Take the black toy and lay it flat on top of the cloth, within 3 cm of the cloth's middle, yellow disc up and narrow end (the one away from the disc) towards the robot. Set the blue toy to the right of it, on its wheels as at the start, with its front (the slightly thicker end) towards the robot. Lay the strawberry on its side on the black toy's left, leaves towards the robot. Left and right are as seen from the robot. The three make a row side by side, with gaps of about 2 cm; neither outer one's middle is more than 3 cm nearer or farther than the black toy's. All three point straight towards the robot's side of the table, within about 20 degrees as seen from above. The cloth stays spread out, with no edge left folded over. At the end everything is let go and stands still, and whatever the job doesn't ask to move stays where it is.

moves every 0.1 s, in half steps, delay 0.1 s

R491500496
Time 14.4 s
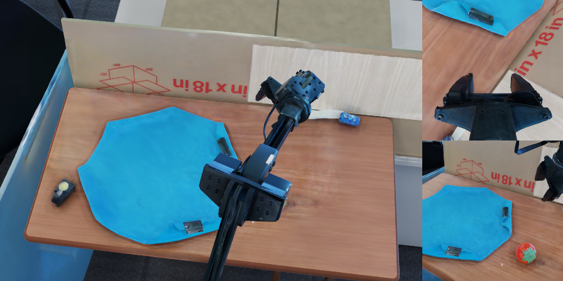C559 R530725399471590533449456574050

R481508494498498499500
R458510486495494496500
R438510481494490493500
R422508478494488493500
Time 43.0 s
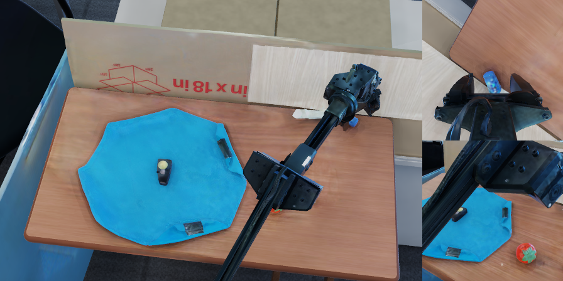C559 R572735401512598515416518449049

R503506503493480497500
R502506501
R500504500
hold
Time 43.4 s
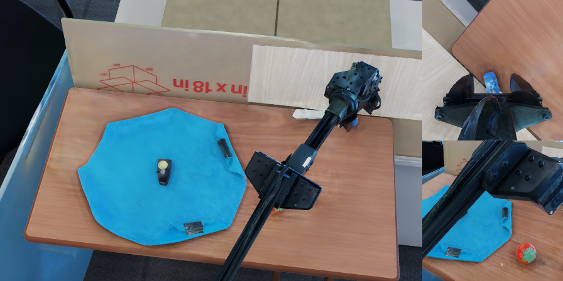C559 R572735401512599512422517440049

hold
R498506504
R495510506
R493514506
R496514505
R501516503
R502514501
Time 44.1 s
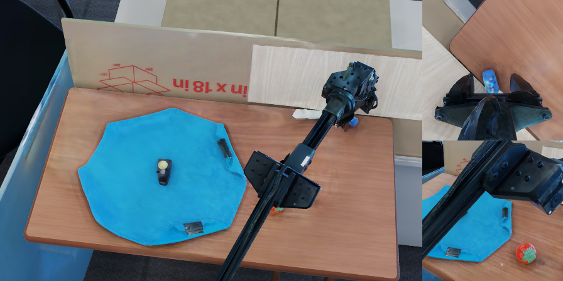C559 R571737402512598513423517439049

R503516499
R503516499
R503516497
R502518496
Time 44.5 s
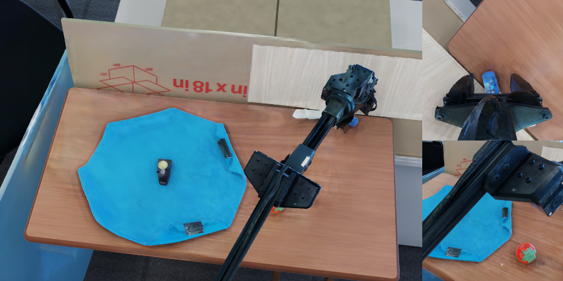C559 R571739402512598513423518439049

R503518497
R503516497
R503514497
R503512497
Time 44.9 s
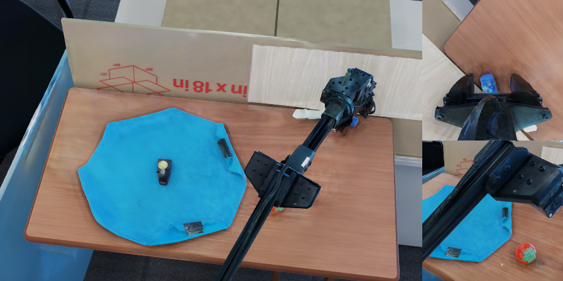C559 R571741402512598513423518439049

R503510497
R503508499
R503506497
R503504497
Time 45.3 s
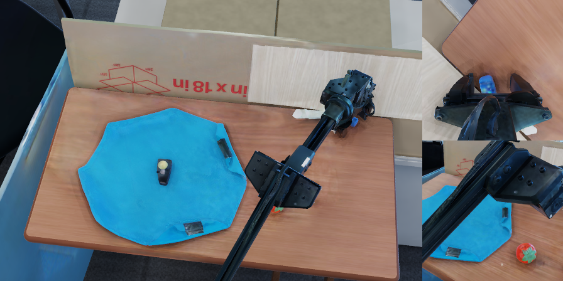C559 R571742402512598513423517439049

R503504497
R503504497
R505502498
R503504497
R503504499
R503504497
R503504499
R503502497
R503502497
R503504497
hold
R503502497
R503502497
hold
R503504499
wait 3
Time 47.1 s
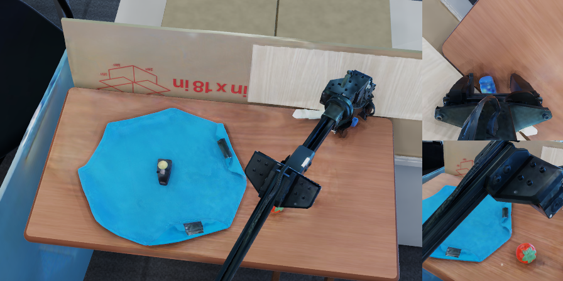C559 R571743402513598512423518438049

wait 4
R498502499500500500494
R501502498500502500494
R500500500500500500489
R498500499500500500489
R500500500500500500489
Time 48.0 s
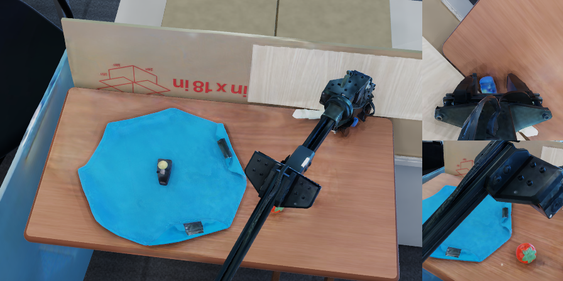C559 R572743402513598513423518438037

R500500500500500500489
R500498500500500500489
R500496500500500500489
R500496500500500500489
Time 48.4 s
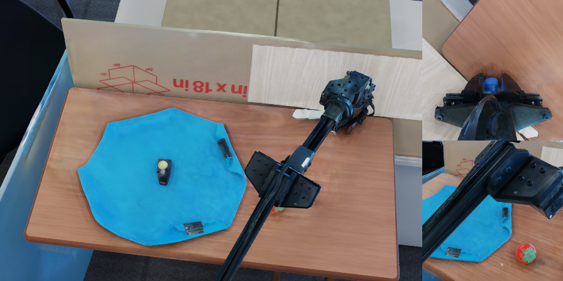C559 R572743402513598512423518438021

R500496500500500500489
R500496500500500500494
R498498499500500500494
R496494494500500500494
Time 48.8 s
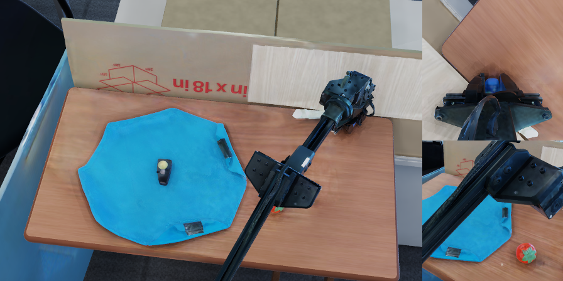C559 R572743402513598512423518438019

R496486489500500500504
R494486480
R493484477
R496484480
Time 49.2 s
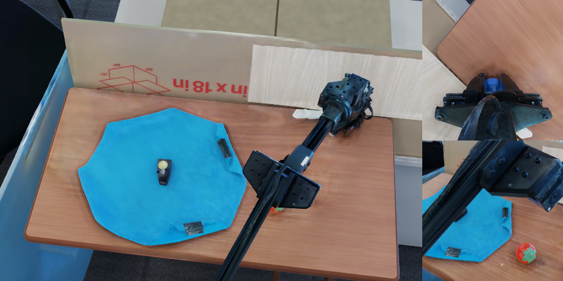C559 R570743400513599511423517438019

R498484486
R499486487
R499488482
R500488485
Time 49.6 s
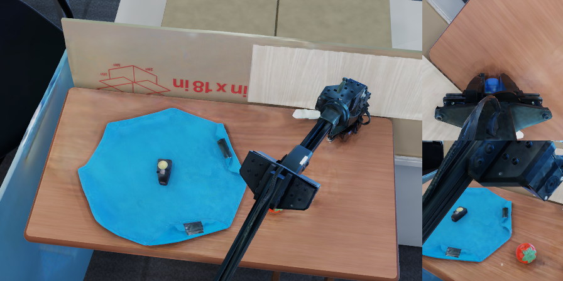C559 R569743397512599511423517438019

R500490485
R498492484
R499490488
R501490492
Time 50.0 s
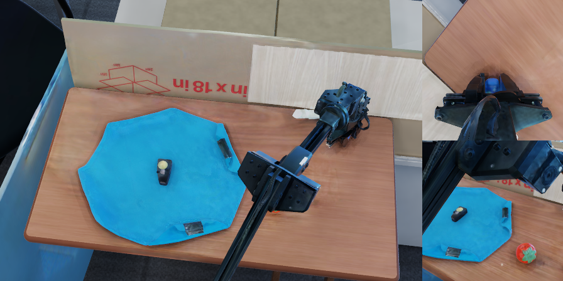C559 R568743394512599511423516438019

R502494496
R503494497
R503492499
R503492499
R503492499
R503492499
R503492499
R503492499
R503492499
R503492499
R503492499
R503492499
R503492499
R503492499
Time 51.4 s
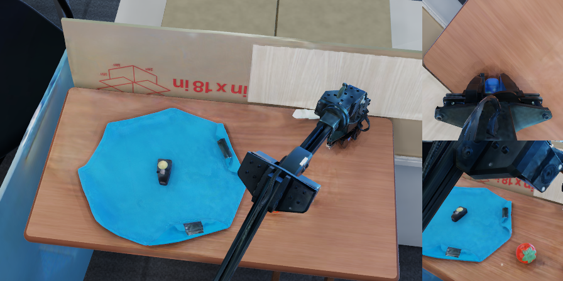C559 R568743394512599510423516438019

R500494500
hold
hold
hold
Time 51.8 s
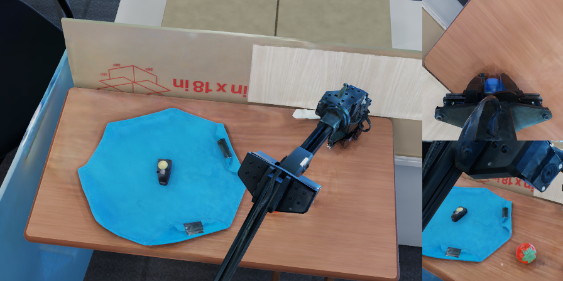C559 R568743393512599510423516438019

hold
R499498502502500501517
R501496503503500499517
R500500500500500500510
hold
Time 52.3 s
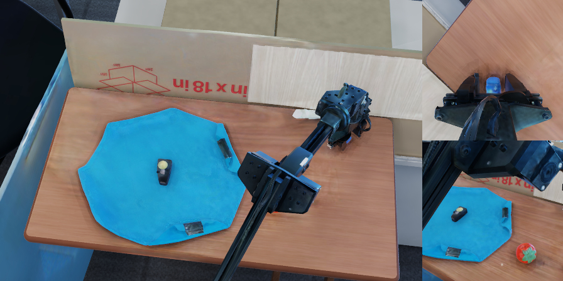C559 R569742393513599511423517438035

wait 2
R493502506495500506500
R488504512490500513500
R488510517490500513500
R485522513489500515500
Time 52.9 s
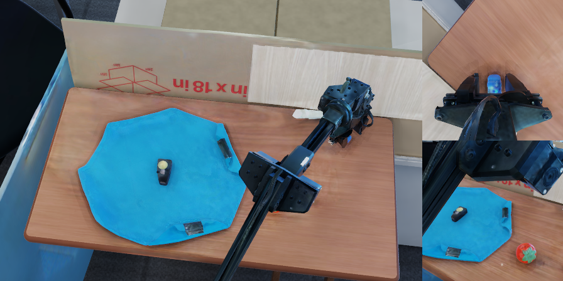C559 R569740394509599507422512438035

R487524509490500513500
R493518506494500508500
R494512504498498505464
R494506504499498502464
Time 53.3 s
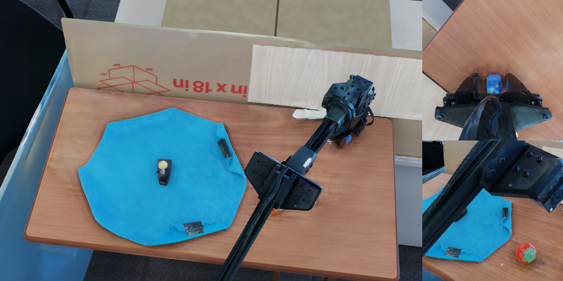C559 R568743394503600501422503438028

R494504504499500502479
R496502505499500502480
R496504505499500502480
R494504504
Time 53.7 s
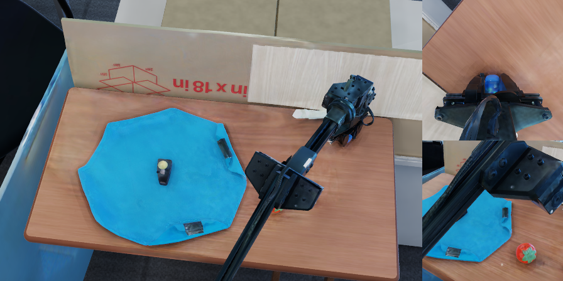C559 R568744395502600501422502438020

R495492502
R492484503
R489466500
R487448499
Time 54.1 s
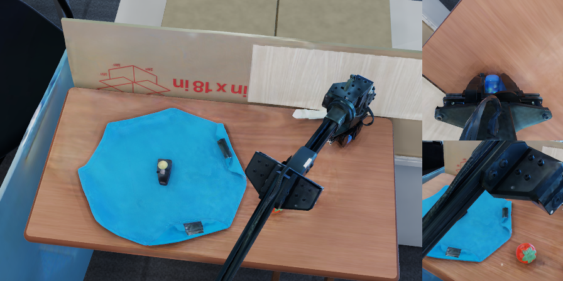C559 R567743394501600499422500438020

R487450499
R488462501
R489482500
R493496501
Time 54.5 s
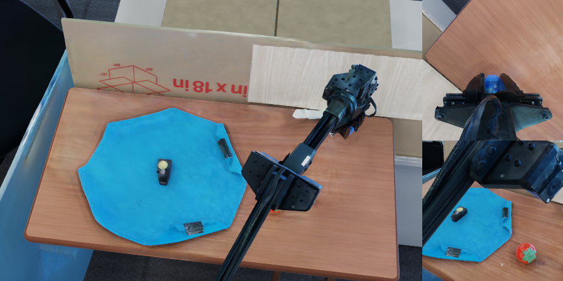C559 R567735394502600501422502438020

R492500503
R492500503
R492500503
R492500503
R492500503
R495500502
R495500502
R494500504
R492500503
R492500503
R495500502
R494500504
R494500504
R495500502
R492502503
R494500504
R495500502
R494500504
R494500504
R494500504
R494500504
R492500503
R492500503
R487494501500492500490
R477490498500482500490
R462482496502470501490
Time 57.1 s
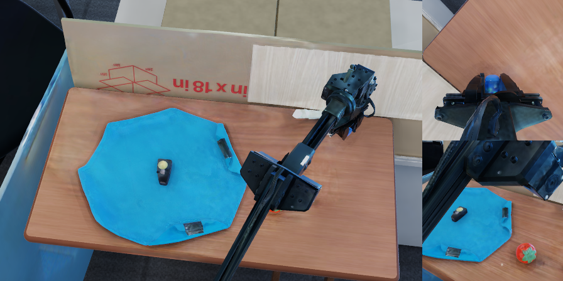C559 R565734393501600500424501435020

R451478496503462499490
R447480496503460499490
R444480499502460501490
R443486496502460501490
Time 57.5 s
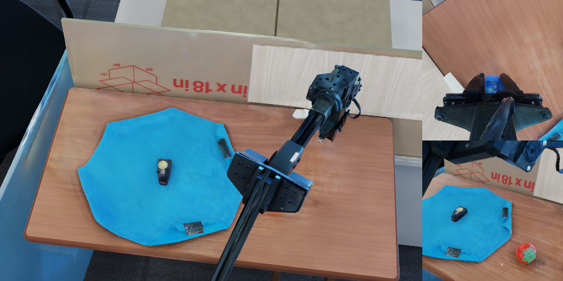C559 R557732390501600500444500417020

R443490494503460499490
R442492493503460499490
R441492495502460501490
R441494495502460501490
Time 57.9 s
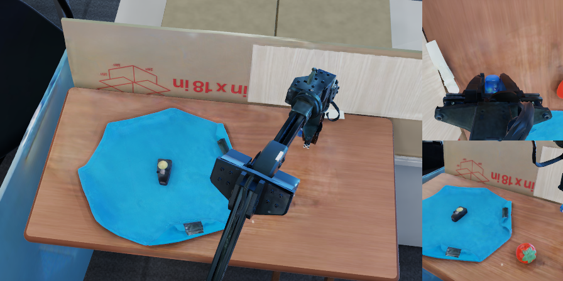C559 R547731388501600500470500405020

R443494496502460501490
R442494493502460501490
R442496493502460501490
R439494494502460501490
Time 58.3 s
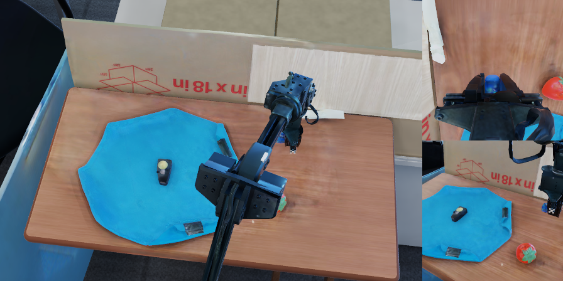C559 R538731386501600500498500400020

R441496495502460501490
R442496493502458501490
R442496493502458501490
R440496493502460501490
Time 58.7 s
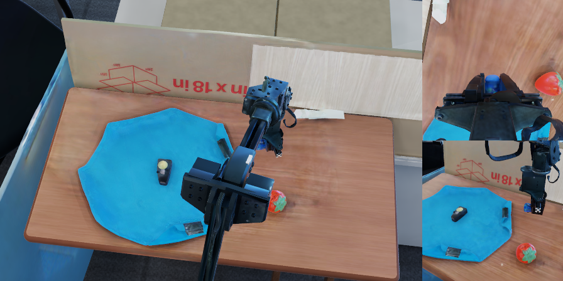C559 R528731384501600500527499404020

R440496493502460501490
R441496491502458501490
R441496491502458501490
R440498493502460501490
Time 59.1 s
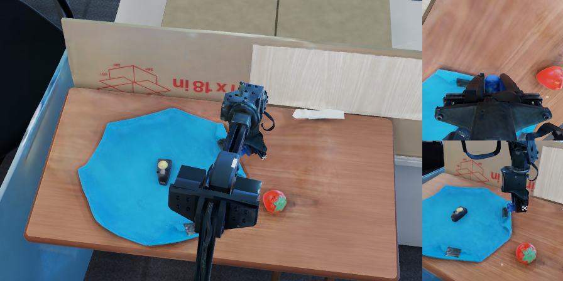C559 R518731381501600500554499416020

R440498493502460501490
R439498490500458500490
R441498491500458500490
R441500491502458501490
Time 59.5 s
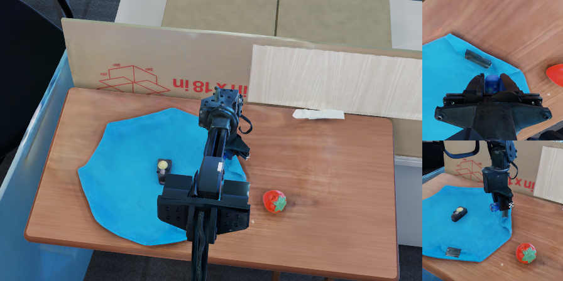C559 R508731379501600500575499434020

R441500489502458501490
R441504489500458500490
R443508490502458501490
R446518489500458500490
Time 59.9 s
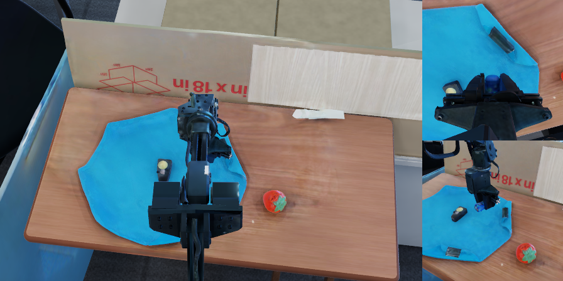C559 R498732377501600500591499459020

R452524489500460500490
R466518493500474500490
R480522495497486501490
R489530500500490500490
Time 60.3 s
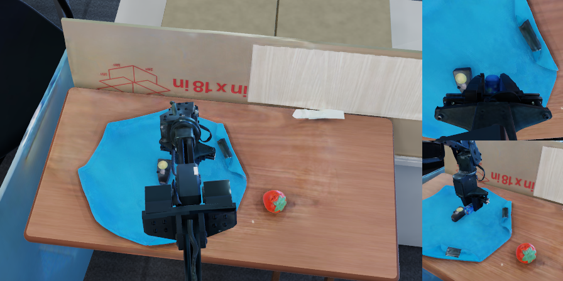C559 R492734376501600502598500480020

R491532496498492499490
R492526494497492501490
R493518497
R496516498
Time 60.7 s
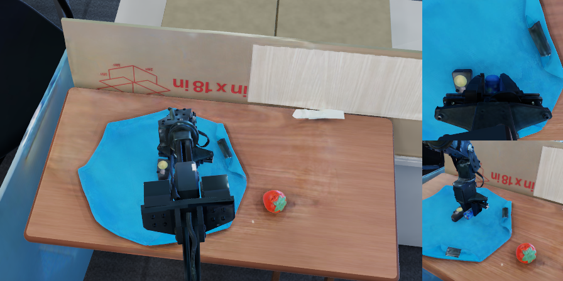C559 R491739376501600502599500485020

R498518499
R501520498
R501518498
R499514497
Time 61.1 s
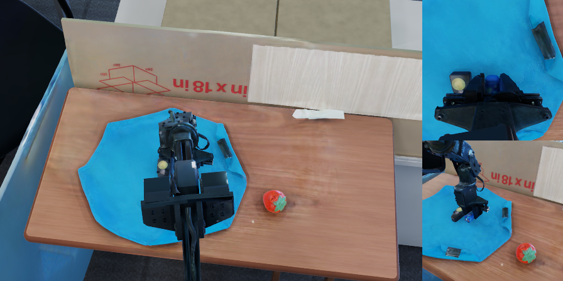C559 R491741376501600502599500486020

R499510497
R497506497
R496504498
R496504498
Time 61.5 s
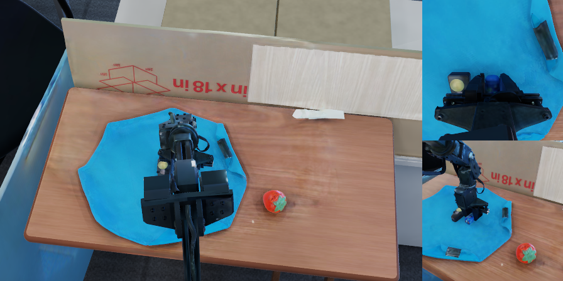C559 R491742376501600502599500487020

R496504498
R496504498
R498504499
R496504498
R496504498
R498504499
R498504499
R496504498
R496504498
R496504498
R498504499
R496504498
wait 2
R497504501
R497506501
R500506500500500500514
R500504500500500500511
R498504499498500499508
R499504497
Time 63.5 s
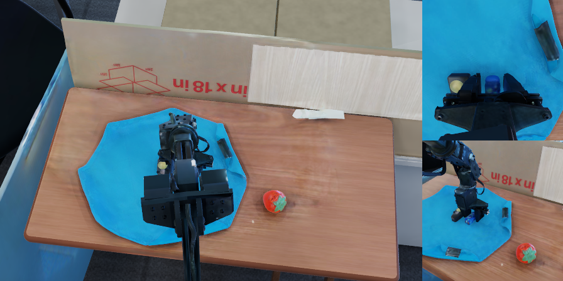C559 R491743376500600502599500486030

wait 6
R500492500
R499482502
R499460502500502500519
R499440506502504501519
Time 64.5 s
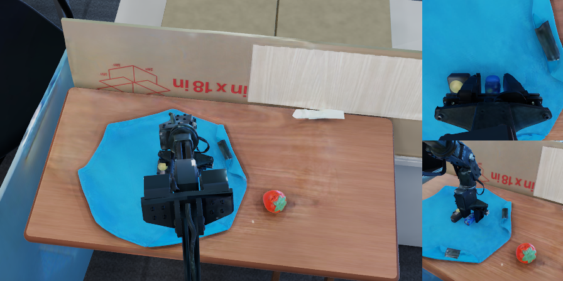C559 R491743374501600499599499486035

R511434505504518500510
R523434502506532501500
R540446494506536501500
R553458489507540499500
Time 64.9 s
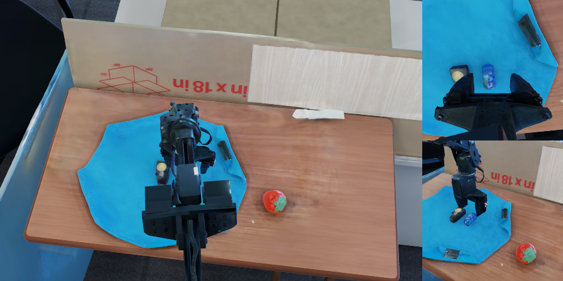C559 R493733373501600497596499473049

R561472481504540500500
R563482476504540500500
R567486473503542499500
R566488475503540499500
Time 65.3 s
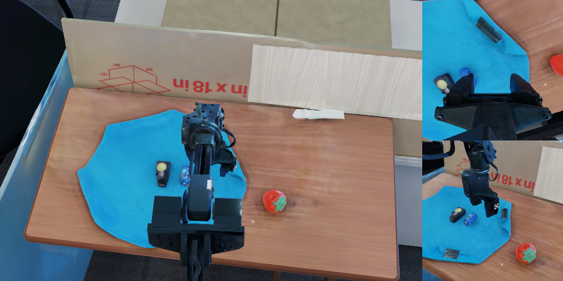C559 R503729370500600499586499449049

R568490476503542499500
R567490473503542499500
R567490473503542499500
R567492473504542500500
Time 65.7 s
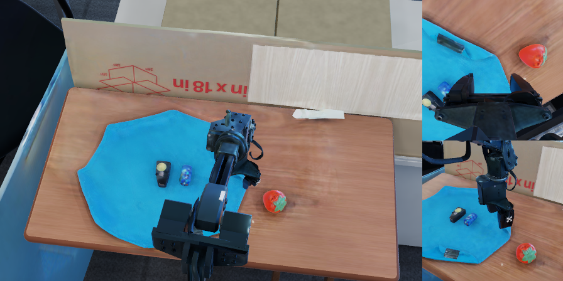C559 R515728365500600499569499428049

R564494474503540499500
R558494478503536499500
R545496483503528499500
R535500485503524499500
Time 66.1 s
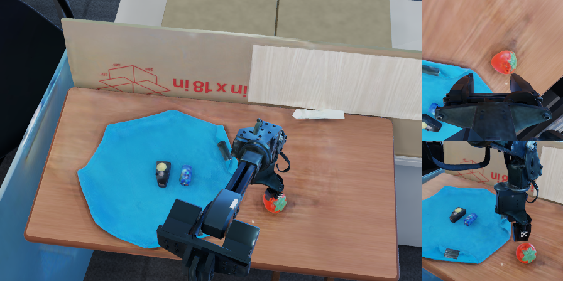C559 R525728361500600499551499414049

R530504487503520499500
R525506489503518499500
R519504491503514499500
R516502494502512501500
